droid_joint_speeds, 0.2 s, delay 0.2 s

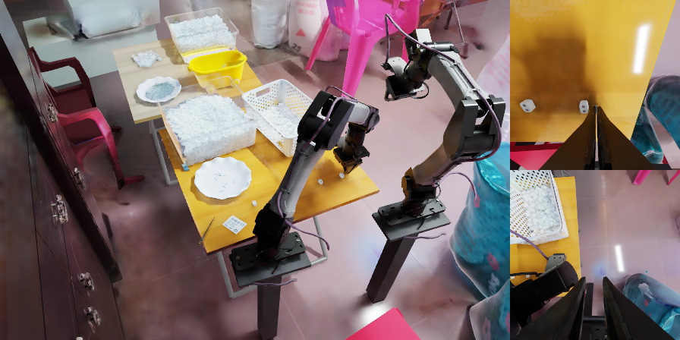R joints -12 68 72 -65 -7 -12, 274 -268 259, 48 2 -87, 3 -100 -1, 23. L joints -58 131 97 -57 0 -62, 225 -132 22, -1 1 -100, 6 -100 -1, 1. Camera -559 448 991, 66 -21 -72, -31 -95 -1

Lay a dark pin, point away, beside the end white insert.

[0.00, 0.00, 0.00, 0.00, 0.00, 0.00, 0.74, 0.00, 0.01, 0.01, -0.01, 0.00, 0.00, 1.00]
